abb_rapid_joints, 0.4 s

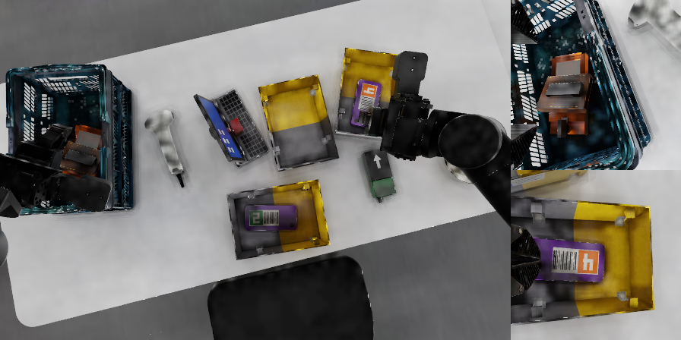R joints -37 -30 40 -65 -93 40 -53, 528 -283 54, 31 -11 -94, -37 -93 -1, 0. L joints -65 48 -80 -67 -33 -4 -56, 585 379 154, 31 13 -94, -81 55 -19, 87. Camera 384 24 853, 11 -2 -99, -25 -97 -1
T_ROB_R: MoveAbsJ [-37.4,-29.7,39.7,-64.5,-93.0,40.4,-52.7], vmax, fine, tool0;
T_ROB_R: g_MoveTo 0.0;
T_ROB_L: MoveAbsJ [-65.3,48.2,-80.0,-66.9,-33.3,-4.3,-55.6], vmax, fine, tool0;
T_ROB_L: g_MoveTo 87.0;

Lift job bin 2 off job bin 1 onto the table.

T_ROB_R: MoveAbsJ [-37.2,-29.6,40.0,-64.0,-92.6,40.3,-52.2], vmax, fine, tool0;
T_ROB_L: MoveAbsJ [-65.4,48.6,-79.6,-68.2,-32.7,-4.0,-56.4], vmax, fine, tool0;
T_ROB_L: g_MoveTo 86.5;
